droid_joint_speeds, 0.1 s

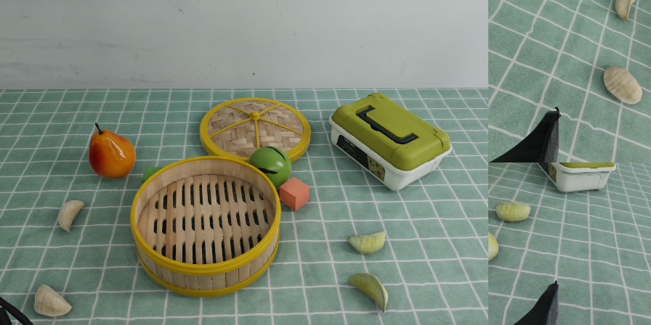R joints -1 0 0 -1 25 -11, 171 -303 121, 93 -2 -37, 5 -98 19, 100. L joints 1 28 -10 1 24 -24, 194 304 114, 78 2 -63, 27 -92 29, 95. Camera 11 27 510, 74 -2 -67, -2 -100 1

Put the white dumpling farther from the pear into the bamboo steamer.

[0.00, 0.00, 0.00, 0.00, 0.00, 0.00, 0.00, -0.39, 1.33, -0.93, 0.30, 0.67, -1.23, 0.28]
